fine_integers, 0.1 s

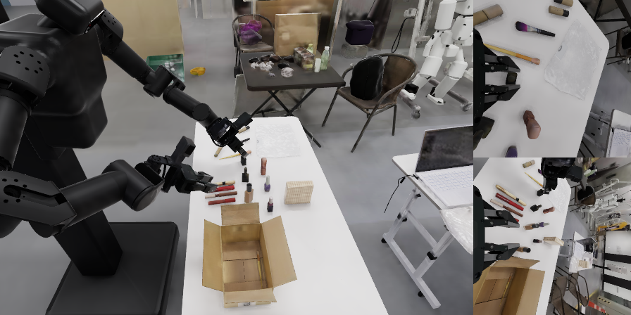R 410 -161 220, 75 34 -57, 42 -91 0, 33. L 527 184 67, 47 27 -84, 50 -87 0, 25. Camera 492 -793 860, 0 77 -64, 100 -1 0
40962,-16105,22013,-25582,-5643,-13421,3256,52651,18370,6659,-27821,-7463,-8219,2501

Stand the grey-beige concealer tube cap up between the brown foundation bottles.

40960,-16126,22010,-25587,-5642,-13420,3376,52244,18137,7903,-27816,-7487,-8247,2514
